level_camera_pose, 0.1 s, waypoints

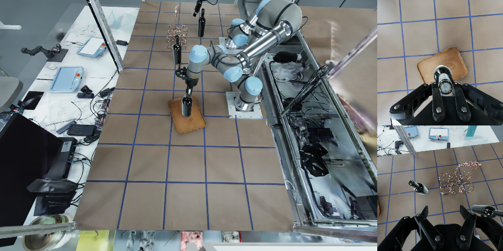R 68 666 1377, -38 92 5, 13 0 99, 88. L 18 789 664, -14 99 2, 9 0 100, 31. Camera 1019, 3 87 49, 100 -3 0
R517667594462592505513500599088 L504697416486599502509500600031

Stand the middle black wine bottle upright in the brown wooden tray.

R517667594462593504513501599087 L505700416487599501510500600000
